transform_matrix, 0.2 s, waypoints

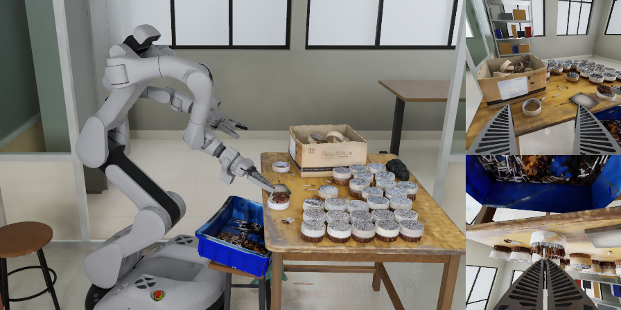R 570 -54 69, 88 -10 -47, 5 99 -11, 3. L 336 269 183, 93 2 -38, 2 -100 -1, 119. Camera 1021 -1732 843, -32 88 -34, 94 34 0
right matrix: -0.476 0.052 0.878 0.570 -0.070 0.993 -0.097 -0.054 -0.877 -0.108 -0.469 0.069; gripper: 0.003
left matrix: 0.379 0.016 0.925 0.336 -0.007 -1.000 0.020 0.269 0.925 -0.014 -0.379 0.183; gripper: 0.119

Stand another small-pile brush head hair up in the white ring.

right matrix: -0.463 0.034 0.885 0.570 -0.095 0.992 -0.088 -0.057 -0.881 -0.125 -0.456 0.065; gripper: 0.000
